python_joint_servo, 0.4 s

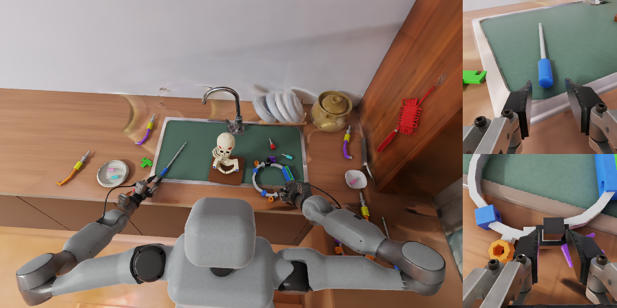R joints -63 -13 8 134 105 -20 20, 409 -243 45, 55 25 -79, 34 -94 -6, 28. L joints 133 -13 -60 -108 -67 -22 9, 456 369 25, 87 -38 -30, -40 -92 0, 31. Camera -163 -35 1227, 55 3 -84, 6 -100 0
right.servo_j([-1.091, -0.231, 0.136, 2.333, 1.841, -0.355, 0.349])
right.gripper.move(0.028)
left.servo_j([2.315, -0.231, -1.047, -1.883, -1.163, -0.390, 0.157])
left.gripper.move(0.031)

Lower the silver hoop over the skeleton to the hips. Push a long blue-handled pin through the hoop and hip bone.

right.servo_j([-1.067, -0.275, 0.106, 2.345, 1.851, -0.322, 0.324])
right.gripper.move(0.029)
left.gripper.move(0.032)
